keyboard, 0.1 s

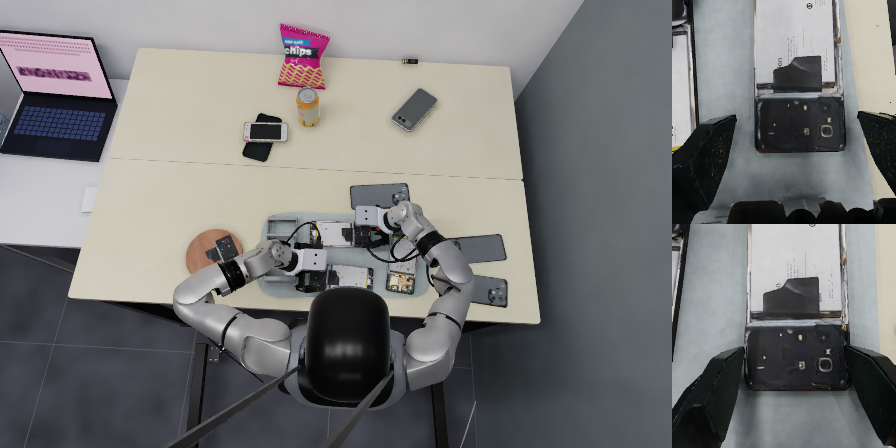R 84 987 336, -59 81 -2, 0 3 100, 66. L -33 971 226, 58 81 -6, -8 -2 -100, 81. Camera 1009, 1 94 34, 100 -1 0

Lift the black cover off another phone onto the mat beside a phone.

R> a1 r1 s1 x13
